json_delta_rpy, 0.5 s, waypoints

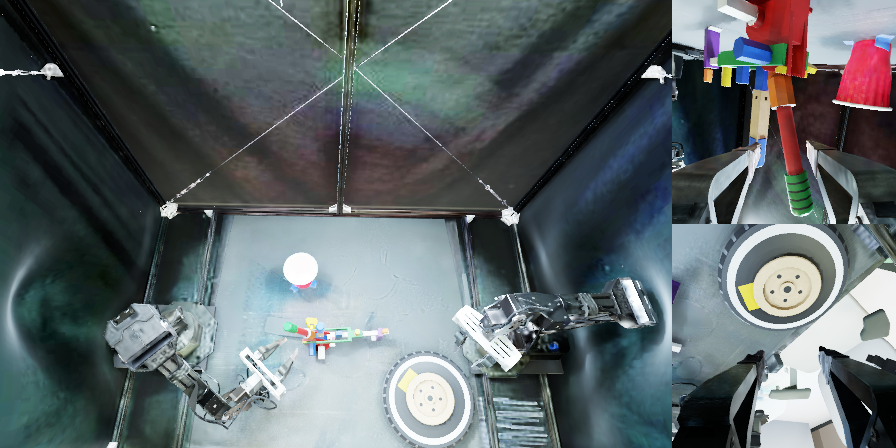R -82 -295 269, -28 14 -95, -76 -63 13, 42. L -46 134 143, 72 -67 -20, 66 74 -11, 37. Camera -213 27 1238, 44 -1 -90, 1 -100 2

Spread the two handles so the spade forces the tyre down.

{"right": {"position": {"x": -0.1, "y": 0.0, "z": -0.1}}, "left": {"position": {"x": -8.0, "y": -33.1, "z": -0.3}, "rotation": {"roll": -13.8, "pitch": 6.6, "yaw": 41.6}, "grip": 0.57}}
